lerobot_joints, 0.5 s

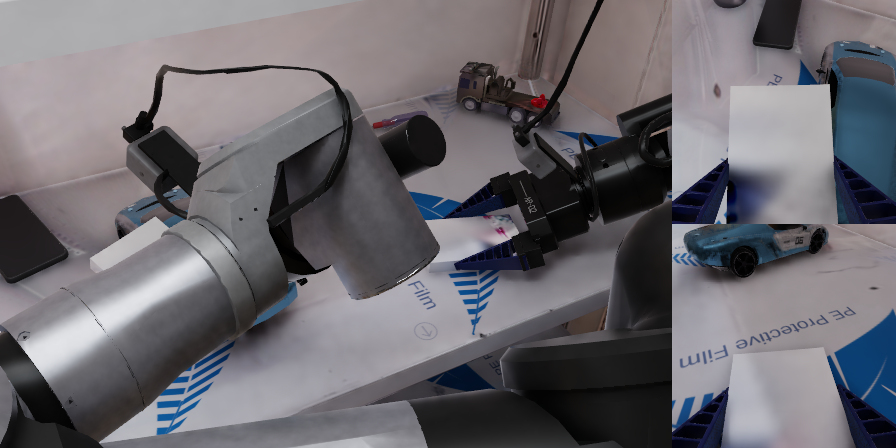R joints -11 -29 4 -121 -71 62 -129, 397 -55 15, 46 80 -38, 87 -50 0, 82. L joints -55 81 -38 -143 44 98 -3, 418 289 111, 71 27 -65, 35 -94 0, 80. Camera -61 405 553, 66 -41 -63, -53 -85 0
{"right_j1.pos": -10.8, "right_j2.pos": -29.4, "right_j3.pos": 4.1, "right_j4.pos": -121.0, "right_j5.pos": -71.2, "right_j6.pos": 61.8, "right_j7.pos": -129.2, "right_grip.pos": 79, "left_j1.pos": -54.6, "left_j2.pos": 80.9, "left_j3.pos": -38.3, "left_j4.pos": -143.3, "left_j5.pos": 43.7, "left_j6.pos": 98.4, "left_j7.pos": -3.0, "left_grip.pos": 77}

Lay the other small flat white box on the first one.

{"right_j1.pos": -13.3, "right_j2.pos": -30.8, "right_j3.pos": 2.3, "right_j4.pos": -124.6, "right_j5.pos": -71.1, "right_j6.pos": 64.8, "right_j7.pos": -123.3, "right_grip.pos": 66, "left_j1.pos": -61.1, "left_j2.pos": 72.8, "left_j3.pos": -43.7, "left_j4.pos": -143.9, "left_j5.pos": 41.3, "left_j6.pos": 85.5, "left_j7.pos": 12.6, "left_grip.pos": 66}
